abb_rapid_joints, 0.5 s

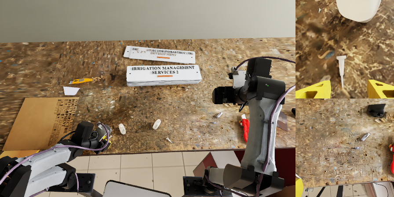R joints -13 76 98 -83 -6 -12, 274 -358 328, 50 -2 -87, 0 -100 2, 94. L joints -24 61 10 -1 14 14, 202 179 28, 45 -46 -77, -68 -73 4, 37. Camera -146 -37 914, 57 1 -82, 3 -100 1
T_ROB_R: MoveAbsJ [-13.4,76.0,97.8,-82.5,-5.6,-12.1], vmax, fine, tool0;
T_ROB_R: g_MoveTo 94.4;
T_ROB_L: MoveAbsJ [-23.8,61.0,10.5,-1.4,13.7,13.6], vmax, fine, tool0;
T_ROB_L: g_MoveTo 36.6;

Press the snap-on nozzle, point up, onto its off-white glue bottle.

T_ROB_L: MoveAbsJ [-25.4,77.0,5.8,24.4,11.1,11.5], vmax, fine, tool0;
T_ROB_L: g_MoveTo 36.3;
